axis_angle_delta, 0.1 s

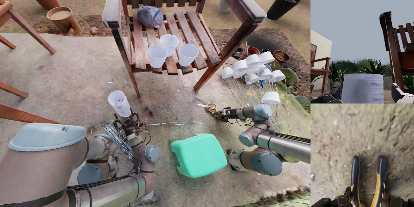R 338 -427 15, 19 25 -95, -80 60 0, 56. L 336 326 263, 88 35 31, 38 -93 -2, 88. Camera 136 154 844, 38 -4 -93, -5 -100 3

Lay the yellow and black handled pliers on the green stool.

right gripper: 1.5
left position: 0.0 0.0 0.0
